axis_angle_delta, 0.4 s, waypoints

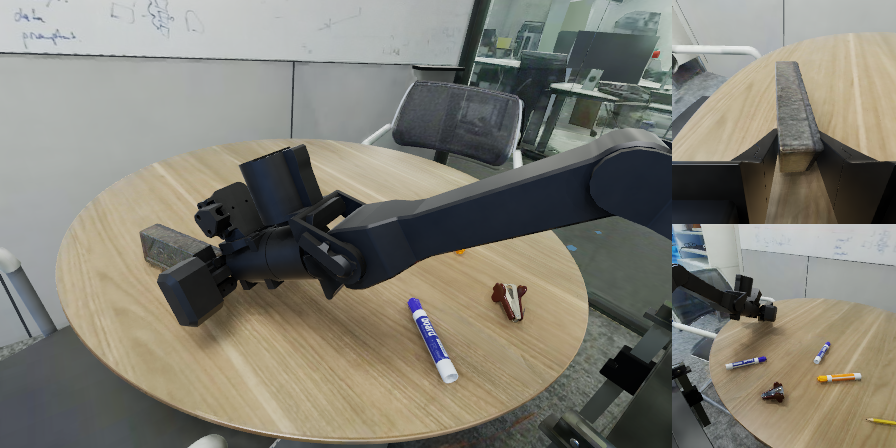R 643 323 41, 78 39 -49, 45 -89 0, 25. Camera 264 400 329, 70 -51 -51, -54 -84 10

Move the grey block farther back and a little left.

position: 0.0 0.0 -0.7; rotation: 0.92 -0.37 0.13 0.2; gripper: 0.0
